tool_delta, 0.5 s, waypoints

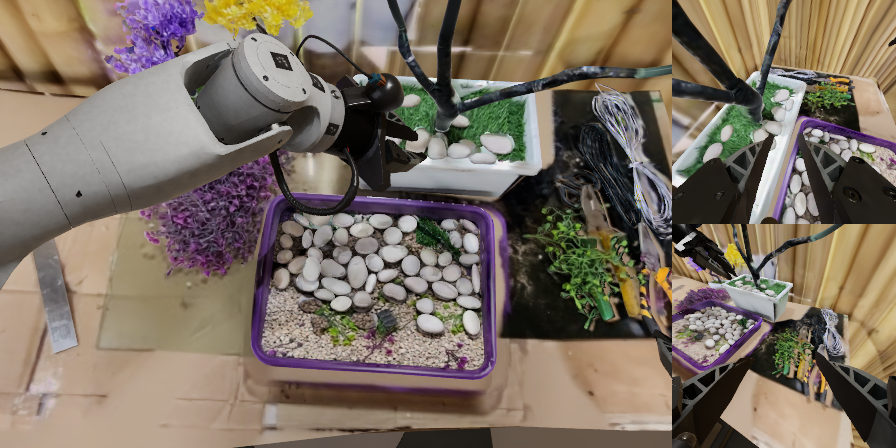R 386 652 154, -32 59 74, 92 0 40, 82. L 98 662 377, 70 69 18, 28 -3 -96, 36. Camera 827, 0 92 38, 100 0 0

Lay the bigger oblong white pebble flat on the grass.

L457628548447489547500
